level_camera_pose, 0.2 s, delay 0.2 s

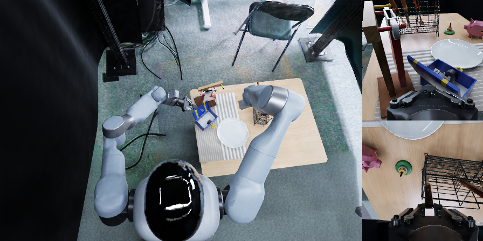R 513 1191 439, 57 82 1, -7 4 100, 18. L 121 1303 508, 82 57 -5, -6 0 -100, 0. Camera 1393, 1 95 31, 100 -1 0
R628798360557582501493504600018 L530826377582557495494500400000

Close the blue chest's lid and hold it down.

R637794359534594502492500600016
